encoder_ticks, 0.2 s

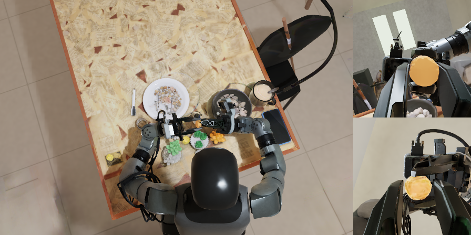R joints -50 -25 22 29 79 60 69, 255 23 195, -3 94 34, 24 34 -91, 26. L joints -32 41 -37 17 -56 -46 -65, 250 33 196, 8 -93 35, -93 -20 -31, 24. Camera -29 98 1311, 26 1 -97, 2 -100 0
1479,1767,2297,2382,2941,2727,2829,26,1681,2517,1625,2244,1410,1524,1306,24

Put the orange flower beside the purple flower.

1479,1765,2298,2382,2943,2727,2830,45,1682,2516,1626,2243,1411,1526,1308,0
